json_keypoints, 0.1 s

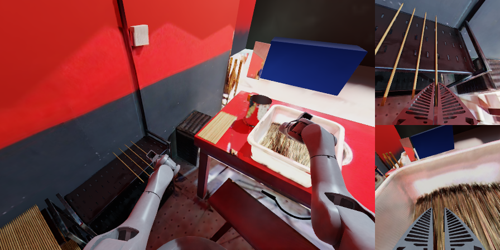R 716 -545 69, 70 -40 -60, -63 -73 -25, 24. L 626 197 -127, 59 27 -76, 72 -61 35, 4. Base. Camera 55 26 642, 78 0 -63, 0 -100 0
{"right": {"points": [632.5, -496.6, 141.0, 730.1, -528.4, 75.0, 702.0, -560.7, 63.8]}, "left": {"points": [554.9, 165.0, -36.1, 634.8, 189.7, -123.0, 617.5, 204.3, -131.4]}, "base": [0.0, 0.0, 0.000]}

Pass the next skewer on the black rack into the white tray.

{"right": {"points": [631.9, -496.5, 148.1, 729.5, -528.5, 82.1, 701.1, -561.3, 71.1]}, "left": {"points": [553.8, 165.5, -28.9, 632.0, 192.0, -116.6, 617.6, 203.9, -123.6]}}
